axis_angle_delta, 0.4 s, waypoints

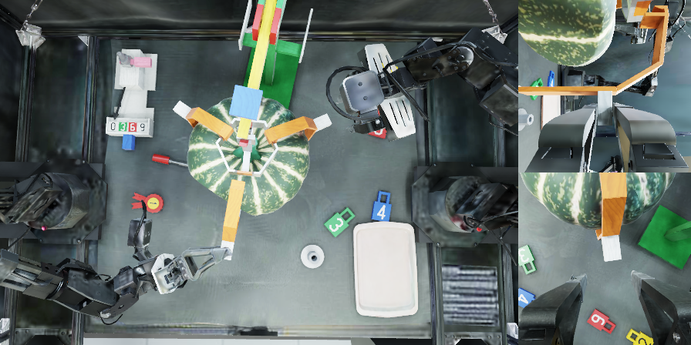R 161 -158 253, -15 48 -86, 95 32 2, 46. L -90 60 228, 43 -90 -2, -1 -3 100, 13. Camera 0 -2 853, 9 0 -100, 1 -100 0

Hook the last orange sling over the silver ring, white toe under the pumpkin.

right position: 0.0 0.0 0.0; rotation: 0.90 -0.32 -0.28 0.7; gripper: 4.7
left position: 1.0 -0.1 0.0; rotation: 0.59 -0.54 -0.60 0.9; gripper: 0.0
